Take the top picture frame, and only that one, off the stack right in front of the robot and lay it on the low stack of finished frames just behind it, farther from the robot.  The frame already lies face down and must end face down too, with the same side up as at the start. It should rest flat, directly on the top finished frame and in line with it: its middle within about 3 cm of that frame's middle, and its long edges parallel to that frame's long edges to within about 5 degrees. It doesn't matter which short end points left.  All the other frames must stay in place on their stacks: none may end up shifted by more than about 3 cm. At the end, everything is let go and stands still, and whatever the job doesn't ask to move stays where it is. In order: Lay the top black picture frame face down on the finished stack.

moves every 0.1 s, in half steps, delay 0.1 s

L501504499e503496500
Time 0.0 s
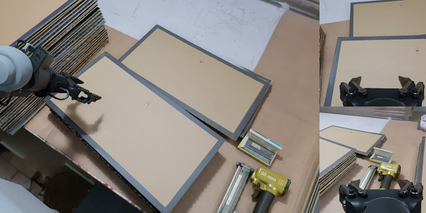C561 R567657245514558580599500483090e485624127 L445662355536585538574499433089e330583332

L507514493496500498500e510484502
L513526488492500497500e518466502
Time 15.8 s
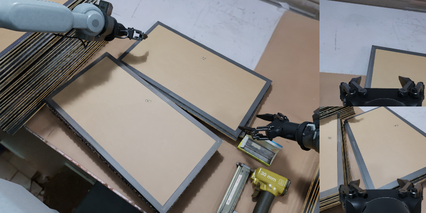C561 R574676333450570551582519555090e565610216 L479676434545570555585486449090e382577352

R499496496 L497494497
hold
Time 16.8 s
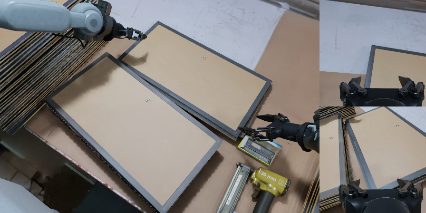C561 R573674331450570551582519555090e566608214 L479675432545570555585486449090e380576352

hold
hold
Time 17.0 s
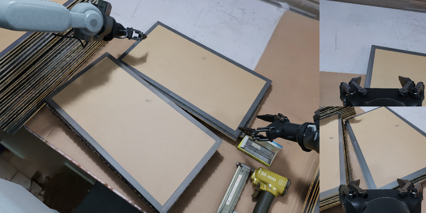C561 R573674331450570551582519555090e566608214 L479675432545570555585486449090e380576352

hold
hold
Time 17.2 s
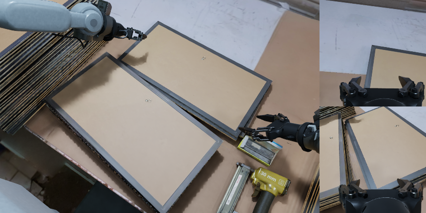C561 R573674331450570551582519555090e566608214 L479675432545570555585486449090e380576352

done
